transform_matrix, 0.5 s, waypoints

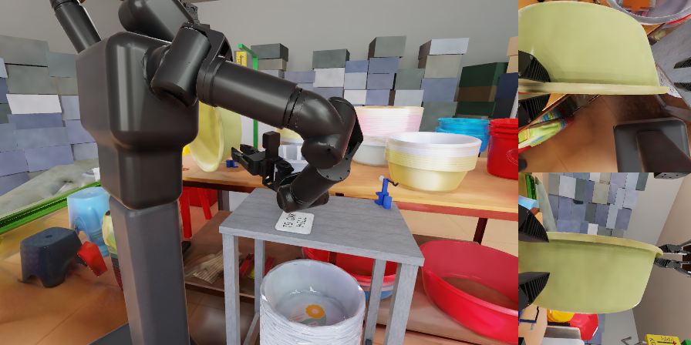R 311 -14 183, 5 97 22, 99 -8 14, 33. L 294 215 419, 6 1 -100, -99 15 -6, 11. Camera -275 -706 360, 68 68 -28, 71 -71 0
right matrix: -0.154 0.987 0.051 0.311 -0.212 -0.083 0.974 -0.014 0.965 0.139 0.222 0.183; gripper: 0.033
left matrix: -0.147 -0.987 0.063 0.294 -0.989 0.147 0.008 0.215 -0.017 -0.062 -0.998 0.419; gripper: 0.011

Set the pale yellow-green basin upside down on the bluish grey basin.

right matrix: -0.131 0.990 0.058 0.302 -0.237 -0.088 0.967 -0.013 0.963 0.113 0.246 0.183
left matrix: -0.125 -0.990 0.071 0.293 -0.992 0.125 -0.005 0.210 -0.004 -0.071 -0.997 0.421; gripper: 0.000
